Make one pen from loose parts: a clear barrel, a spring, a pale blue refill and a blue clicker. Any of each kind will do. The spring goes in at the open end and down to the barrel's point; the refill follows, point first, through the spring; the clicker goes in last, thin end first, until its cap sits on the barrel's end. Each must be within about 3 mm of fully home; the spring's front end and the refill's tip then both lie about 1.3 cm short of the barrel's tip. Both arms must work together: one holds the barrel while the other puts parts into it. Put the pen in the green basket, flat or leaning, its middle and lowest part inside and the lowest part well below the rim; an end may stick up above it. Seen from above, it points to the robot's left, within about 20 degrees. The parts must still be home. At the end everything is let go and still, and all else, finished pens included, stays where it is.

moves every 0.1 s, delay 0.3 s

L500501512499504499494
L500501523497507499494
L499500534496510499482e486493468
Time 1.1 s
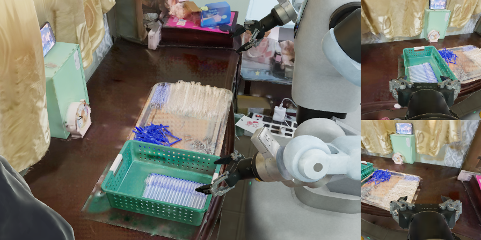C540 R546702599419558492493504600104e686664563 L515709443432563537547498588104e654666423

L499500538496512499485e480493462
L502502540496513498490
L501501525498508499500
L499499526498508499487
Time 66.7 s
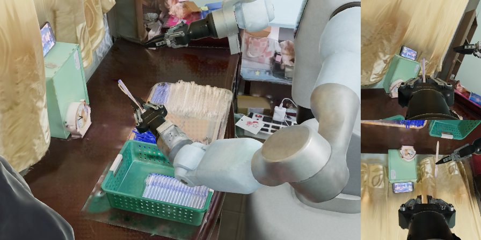C540 R475649514405530500496485401016e539595598 L465684496443499582576462552009e554630378

hold
L501503498497502500493
L501506496493504501493
L500509491489507504493
L500512488486509505493
L499514485484509504493
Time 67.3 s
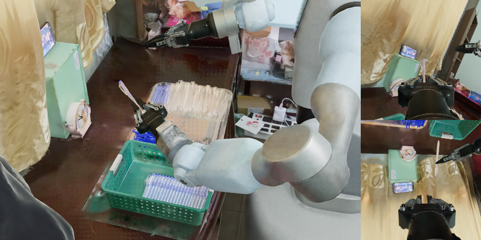C540 R475649515405530500496485401016e539595598 L466685496445502583577463552009e554629378

L499513486484510504493
L499512487484510505493
L498512486485510505493
L498511487485510505493
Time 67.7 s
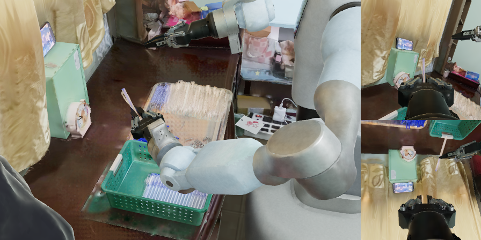C540 R475649515405530500496485401016e539595598 L467691491456517588586478547009e556626377

L497512487484509505493
L498511488485510505493e499502501
L499511488485510505493e497503502
L499513489485509504493
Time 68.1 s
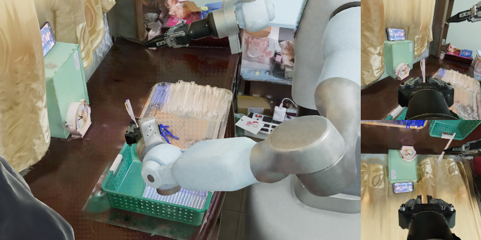C540 R475649515405530500496485401016e539595598 L467697484468536588593494537009e556624377

L501514491485510504493
L499512492485511505493
L499513492485510504493
L500514493485510504493
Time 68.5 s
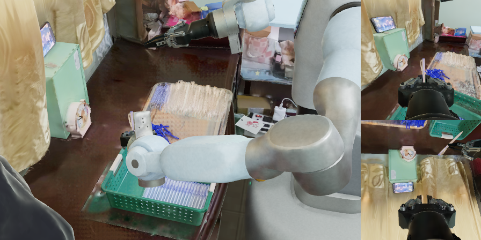C540 R475649515405530500496485401016e539595598 L467703478478554581597507522009e554624377

L501516493485510504493
L501517494485510504493
L502517494484511504493
L502516496484511504493
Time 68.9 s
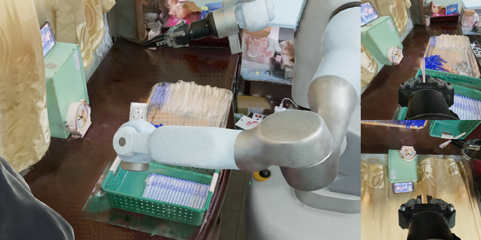C540 R475649515405530500496485401016e539595598 L466708474485570570599517505009e550624380

L502516497485510504493e487506509
L504524497488509503493e489510509
L505530498491507502493
L505534498494504500493
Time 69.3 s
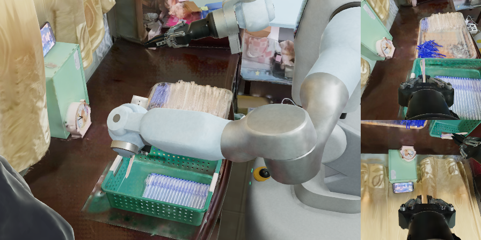C540 R475649515405530500496485401016e539595598 L465715470489584553597522485009e544624383

L504532499
L504529498
L504524498
L503519499
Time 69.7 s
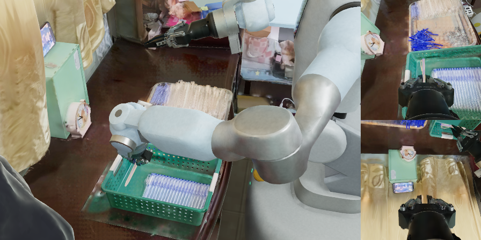C540 R475649515405530500496485401016e539595598 L466726470491589545594522475009e540627386

L502511500
L501509499e502507500
L501509500e502508501
L502509501
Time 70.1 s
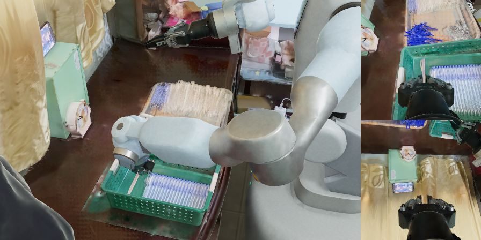C540 R475649515405530500496485401016e539595598 L467734469491589544594521475009e539630388

L501507501
L499506501
L500507501
L501506500
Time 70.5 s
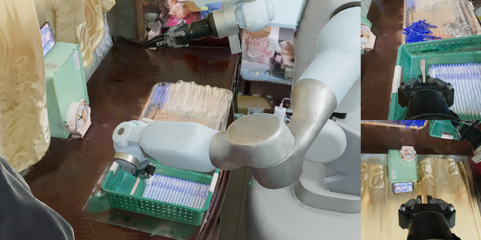C540 R475649515405530500496485401016e539595598 L468738469492589544594521475009e539632388

L501505500
L500505500
L501503500
L501502500
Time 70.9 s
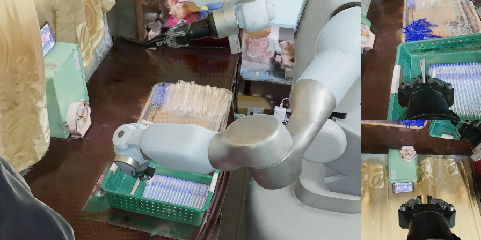C540 R475649515405530500496485401016e539595598 L467739469491589544594521475009e539633389

L501502500
L501502500
L501501500
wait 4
L501501500500500500514
L501501500500500500514
L501500500500500500511
hold
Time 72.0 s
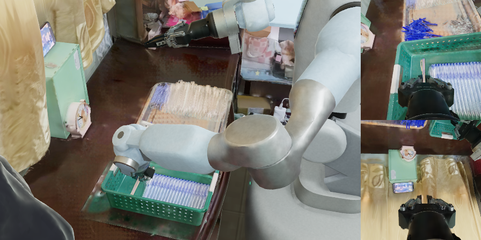C540 R475649515405530500496485401016e539595598 L467740469491589544594521475010e539633389

hold
hold
hold
L501495497
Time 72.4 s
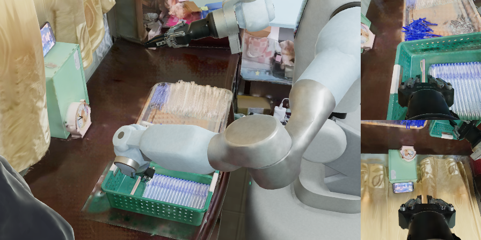C540 R475649515405530500496485401016e539595598 L467740469491589544594522475021e539633389

L501490494
L499476488
L498465484
L497455481
L499451479
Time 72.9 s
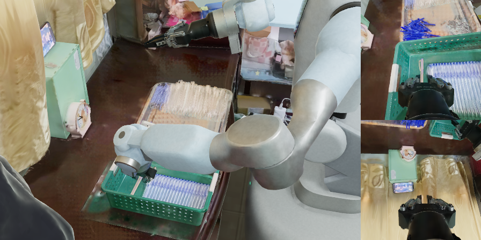C540 R475649515405530500496485401016e539595598 L469738467493590543594520474021e540632387

L498449478
L498449479e522490486
L497468489e514497492
L496488498
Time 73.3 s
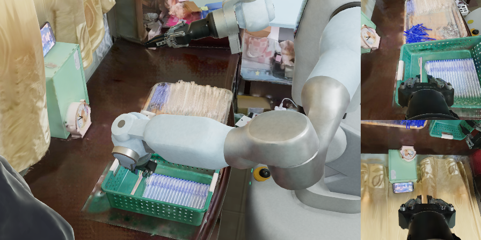C540 R475649515405530500496485401016e539595598 L470722458493590543595520474021e547626382

L499499502
L498499501
L498498501
L498498501
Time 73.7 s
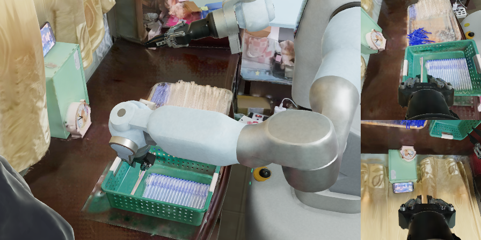C540 R475649515405530500496485401016e539595598 L470712454492590544594521475021e552624378

L499499501
hold
hold
hold
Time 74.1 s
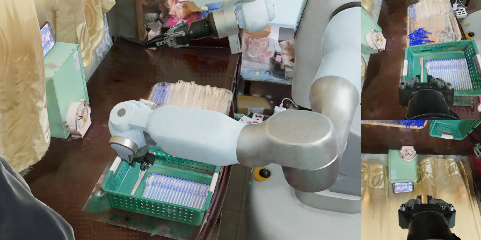C540 R475649515405530500496485401016e539595598 L470712454492590544594521475021e552624379

hold
hold
hold
hold
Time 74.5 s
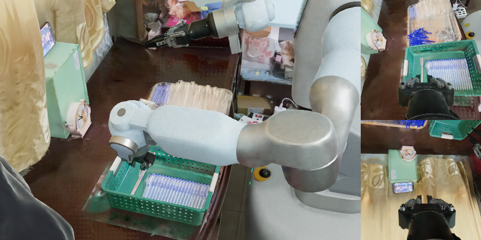C540 R475649515405530500496485401016e539595598 L470712454492589544594521475021e552624379

hold
hold
hold
hold
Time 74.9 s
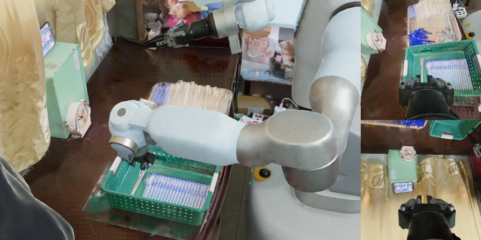C540 R475649515405530500496485401016e539595598 L470712454492589544594521475021e552624379

done
